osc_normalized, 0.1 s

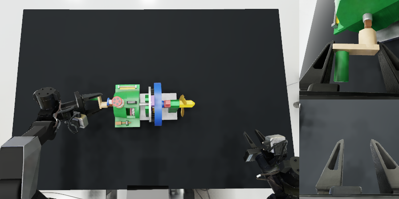R 301 -332 192, 78 12 -61, 15 -99 0, 34. L 420 194 109, 32 -88 -35, -75 -1 -66, 54. Camera 325 3 853, 14 0 -99, 0 -100 0

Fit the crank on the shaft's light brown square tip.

[0.000, 0.000, 0.000, 0.000, 0.000, 0.000, 0.26, -0.001, -0.003, 0.008, -0.001, -0.040, 0.000, 0.74]
